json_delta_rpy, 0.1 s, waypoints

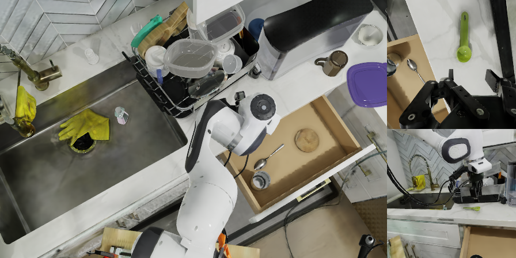R 566 -141 341, 20 8 -98, 90 37 22, 60. Camera 151 -42 1692, 25 4 -97, 15 -99 0

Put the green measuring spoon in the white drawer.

{"arm": {"position": {"x": -0.8, "y": 19.4, "z": -10.0}, "rotation": {"roll": -0.2, "pitch": 0.8, "yaw": 1.9}}}
